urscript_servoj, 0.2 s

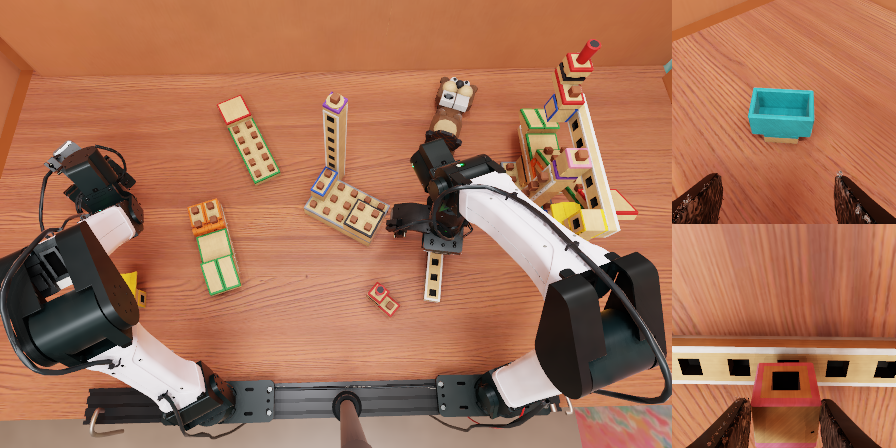R joints 19 101 69 -62 5 -62, 285 -171 70, -3 -11 -99, 98 -18 -1, 30. L joints 26 114 59 23 -20 -13, 434 526 80, 57 65 -50, 76 -65 1, 57. Camera 60 34 796, 34 -1 -94, -3 -100 0
servoj([0.3230, 1.7631, 1.2021, -1.0791, 0.0879, -1.0753]) # right
rq_move(175) # right
servoj([0.4566, 1.9867, 1.0232, 0.4004, -0.3444, -0.2184]) # left
rq_move(104) # left

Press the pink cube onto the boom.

servoj([0.3218, 1.7670, 1.1787, -1.0565, 0.0712, -1.0757]) # right
rq_move(255) # right
rq_move(101) # left
